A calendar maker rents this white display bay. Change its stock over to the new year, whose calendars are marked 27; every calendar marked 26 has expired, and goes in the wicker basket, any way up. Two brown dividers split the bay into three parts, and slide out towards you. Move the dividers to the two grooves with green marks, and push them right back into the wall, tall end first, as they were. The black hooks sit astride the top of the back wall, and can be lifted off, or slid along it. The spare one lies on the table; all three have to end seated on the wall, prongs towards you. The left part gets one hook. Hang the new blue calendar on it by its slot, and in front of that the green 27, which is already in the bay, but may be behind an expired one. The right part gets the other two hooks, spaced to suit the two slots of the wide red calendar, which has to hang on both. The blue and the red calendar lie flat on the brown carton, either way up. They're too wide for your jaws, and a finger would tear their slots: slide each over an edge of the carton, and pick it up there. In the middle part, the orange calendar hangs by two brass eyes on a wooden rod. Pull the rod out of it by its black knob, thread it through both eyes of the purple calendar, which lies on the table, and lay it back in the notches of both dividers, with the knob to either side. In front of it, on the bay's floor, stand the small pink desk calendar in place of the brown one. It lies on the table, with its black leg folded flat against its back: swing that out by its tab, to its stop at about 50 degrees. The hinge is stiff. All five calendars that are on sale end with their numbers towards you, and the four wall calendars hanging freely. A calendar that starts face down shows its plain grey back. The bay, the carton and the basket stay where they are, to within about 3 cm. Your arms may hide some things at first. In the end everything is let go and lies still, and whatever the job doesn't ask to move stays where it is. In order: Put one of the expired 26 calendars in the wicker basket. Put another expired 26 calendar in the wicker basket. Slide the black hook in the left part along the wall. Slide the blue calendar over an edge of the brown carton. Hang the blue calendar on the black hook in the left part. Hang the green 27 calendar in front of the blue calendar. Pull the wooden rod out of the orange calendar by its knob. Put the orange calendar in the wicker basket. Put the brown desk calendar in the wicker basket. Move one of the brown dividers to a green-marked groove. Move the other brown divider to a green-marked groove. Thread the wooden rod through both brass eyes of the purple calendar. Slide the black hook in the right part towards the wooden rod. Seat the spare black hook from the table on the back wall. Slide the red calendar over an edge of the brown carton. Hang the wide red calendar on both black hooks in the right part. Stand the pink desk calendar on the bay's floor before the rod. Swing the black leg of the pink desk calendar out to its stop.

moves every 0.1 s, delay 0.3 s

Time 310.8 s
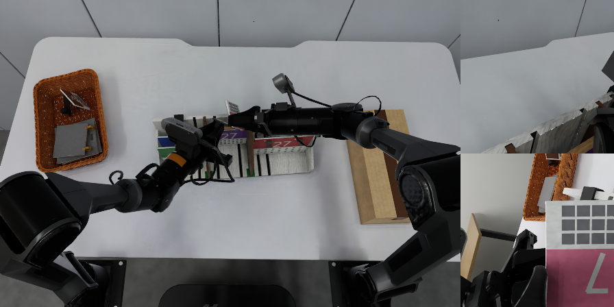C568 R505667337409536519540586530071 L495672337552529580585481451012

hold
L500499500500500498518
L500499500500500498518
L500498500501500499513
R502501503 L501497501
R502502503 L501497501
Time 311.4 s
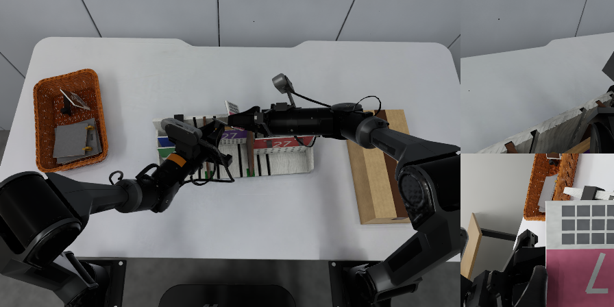C568 R504666336408535518539587531071 L495672337552529580585478452028

R502502503 L501498501
R502502503 L498497497
R502502503 L495496492
R502502502 L489494485
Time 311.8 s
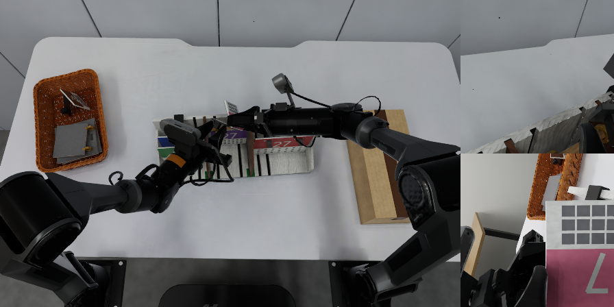C568 R504666336408535518539587531071 L495672337552529580585478452029

R501502502 L484490480500500500500
R501501495501498498490 L473490490499495499500
R501500487501494496490 L465492501498492499500
R501500485501493496490 L467495506498491499500
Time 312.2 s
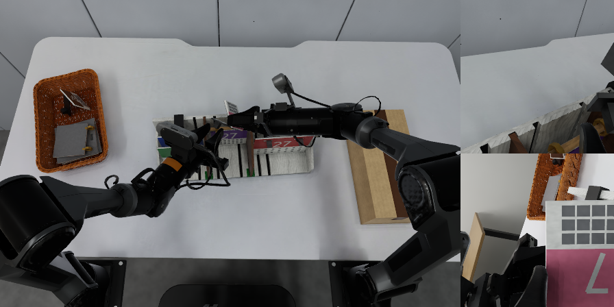C568 R504666336408535518539587531071 L491670333553528580585480451029

R501499477502490495490 L463498510497490499500
R501499472503488494490 L461499512496489499500
R501499466503486494490 L458499513495488499500
R501502463502484493490 L458499512496488498500
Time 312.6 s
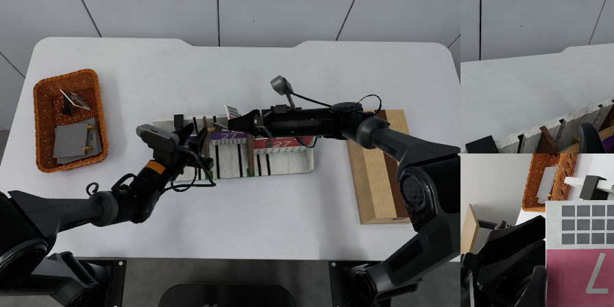C568 R505667333409539514541584534071 L481667335546527585589479459029

R501505463501484492490 L458499511496488498500
R502506464501484491490 L459499511496489498500
R503510461501482490490 L464499509496490499500
R505512459502480488490 L468500507497491499500
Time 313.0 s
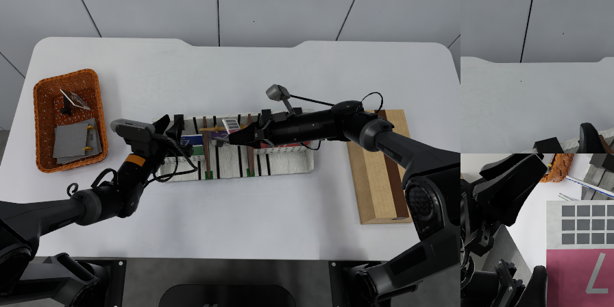C568 R505667324411546502542579544071 L466666340532528590593476474029

R507515459503479486490 L481501503497495499500
R508516461503479486490 L491502500498498499500
R510517465504480486490 L498503498
R511517468504480486490 L500503498
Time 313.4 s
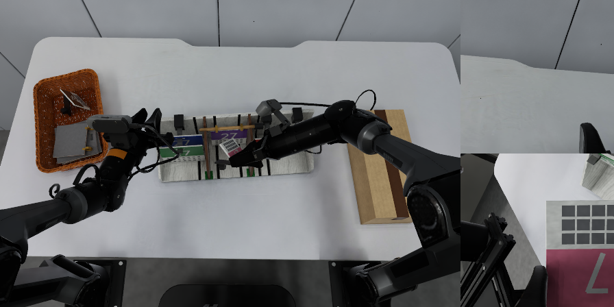C568 R506672313419557486542572555071 L455665344522529593595474485029

R512517472505480485490 L500502498
R513517474506480485490 L500502498
R514517478506480485490 L500502498
R514517480507480486490
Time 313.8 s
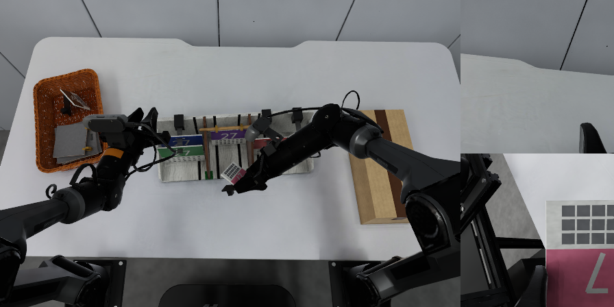C568 R509678302434570472538563568071 L455665344522529593595474486029

R514517484507480486490
R515517485507481485490
R515518488507481485490
R516518490508481485490
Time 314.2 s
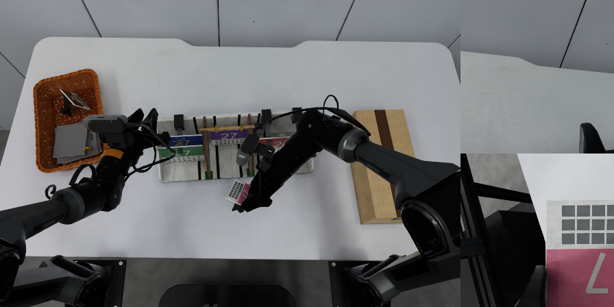C568 R513683295453581465530551580071 L455665343523530593595473486029

R515518492508481486490
R515517494509481486490
R513516497510481487490
R512515500510481487490
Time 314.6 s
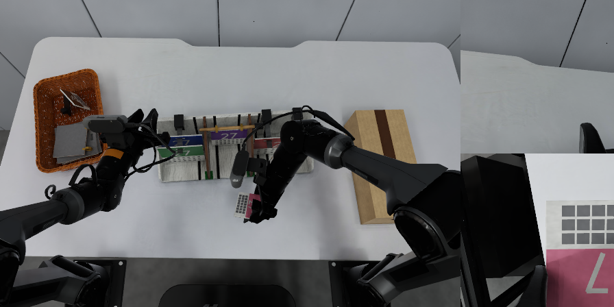C568 R517689291474590465517540590071 L455665343523531593595473486029

R511514502511481488490
R510513504512481489490
R509512505512481490490
R508512505512481490490
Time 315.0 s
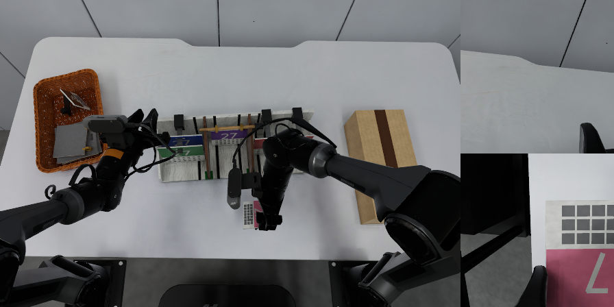C568 R521693289495595470501530595071 L455665343523531593595473486029

R507511506512481490490
R507510506512481490490
R506510506512480490490
R506509506512480491490
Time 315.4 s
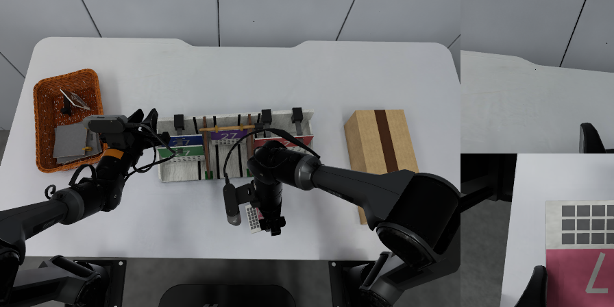C568 R523696290510598483480519596071 L455665343523531593595473486029

R504508507513480491490
R503507508513480492490
R501506509513480493490
R499505509512479493490
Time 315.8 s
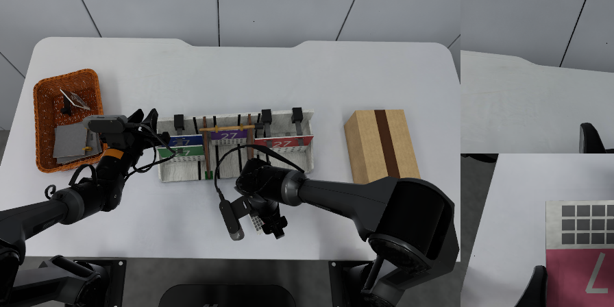C568 R524698291522598499459510591071 L455665343523531593595473486029

R497504509512479493490
R496503510513479494490
R494502510513479495490
R493502511513479495490
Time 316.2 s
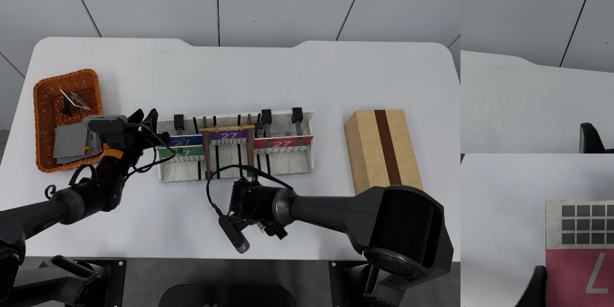C568 R524699293527595517439503579071 L455665343523531593595473486029

R490501512512478495490
R489501512512478496490
R486500513512478496490
R484499514512478496490
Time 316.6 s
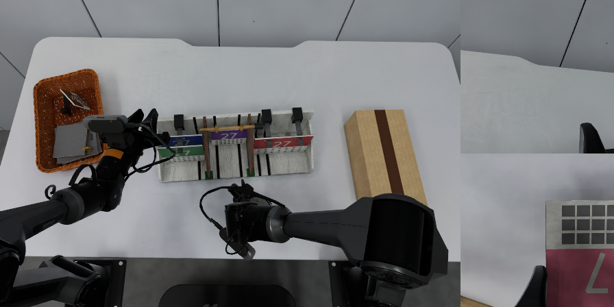C568 R521699297526590536422497562071 L455665343523531593595473486029

R482499515512478497490
R481498516512478497490
R478498517512477497490
R476497519512477497490
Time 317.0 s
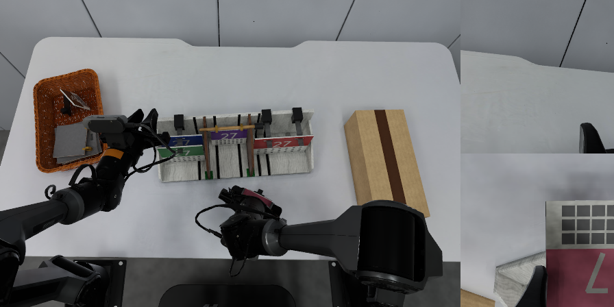C568 R517698301518583553409494540071 L455665343523531593595473486029

R474497522512477497490
R474497524512479497490
R482499517508485498490
R486502517506489498490
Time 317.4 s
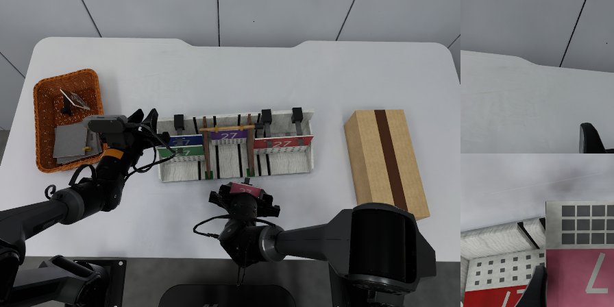C568 R509697307506575566401494515071 L455665343523531593595473486029

R489503518505491499490
R490504518504493499490
R491505516503495500490
R494507513502497500490
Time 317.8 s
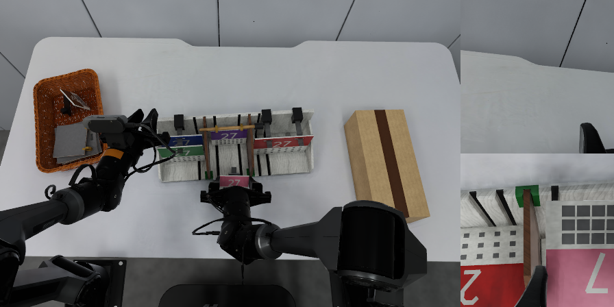C568 R504697313497569572400497499071 L455665343523531593595473486029

R495507511
R495506509
R496504508
R496505507
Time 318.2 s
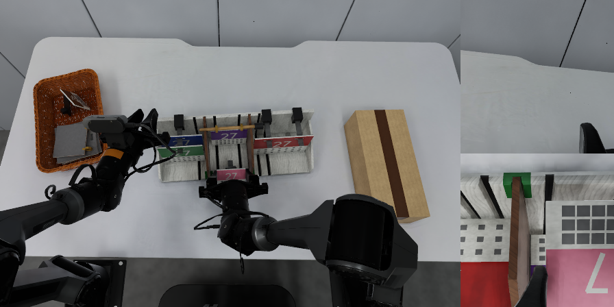C568 R502699317495568573400498495071 L455665343523531593595473486029

R497506508
R497505507
R497503505
R497502503
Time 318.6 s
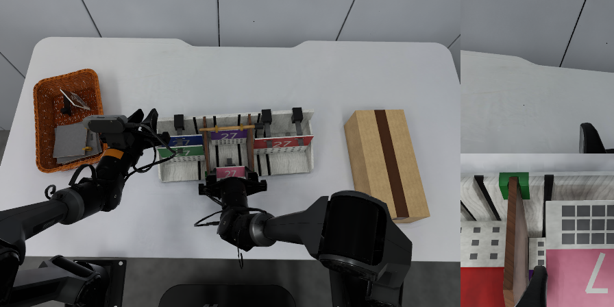C568 R502700319495568573400498494071 L455665343523531593595473486029

R497501503
R497501502
R497500502
R498500502
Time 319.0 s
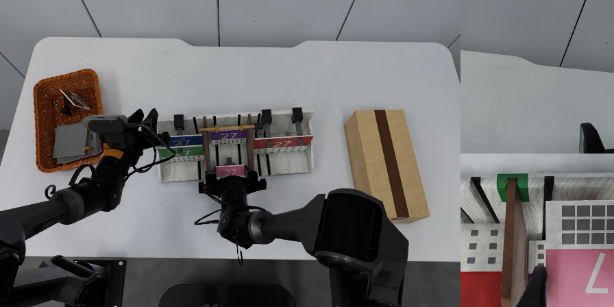C568 R502701320495568573400498494071 L455665343523531593595473486029

hold
hold
hold
hold
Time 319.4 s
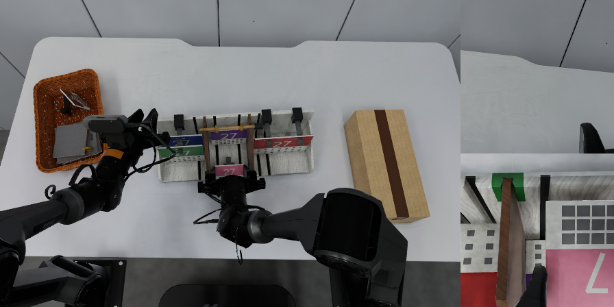C568 R501701320494568574400497494071 L455665343523531593595473486029

R500501501
R500502501
R501503503
R501504505501500500490
R501505506
R501505506
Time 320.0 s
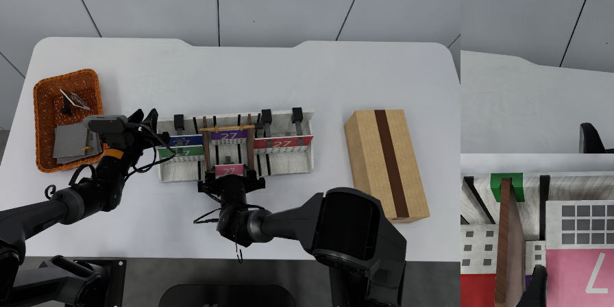C568 R501702321494568574400497494071 L455665343523531593595473486029

R500505507
R499505508
R500503506
R500502506501500499490
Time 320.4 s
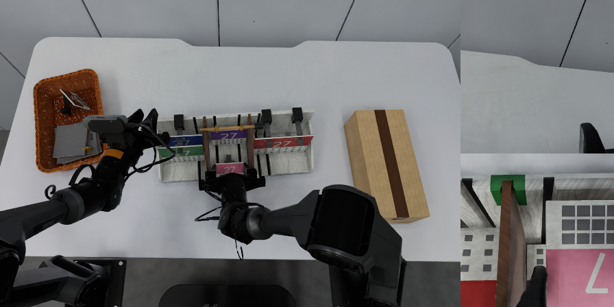C568 R502703323494567574400498494071 L455665343523531593595473486029

R499503506
R499503505
R500503505
R501504504
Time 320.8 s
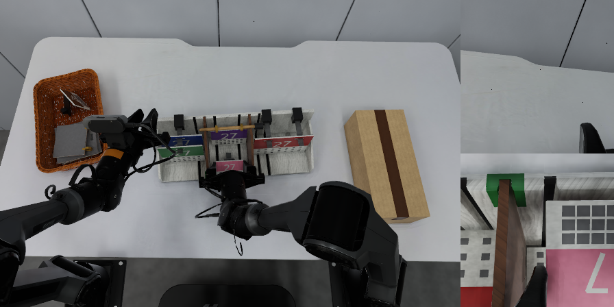C568 R501705325494567574400498494071 L455665343523531593595473486029

R500504503
R500503502
hold
hold
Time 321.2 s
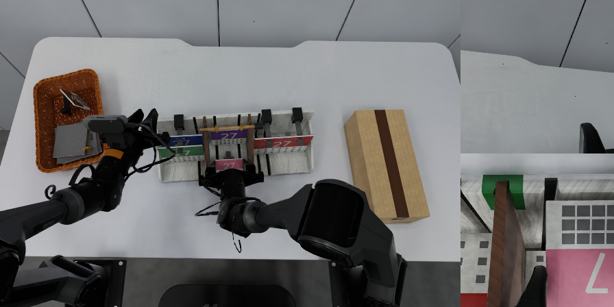C568 R501706326495567574400498494071 L455665343523531593595473486029

hold
hold
R501501500500501500514
R501501500500501500505
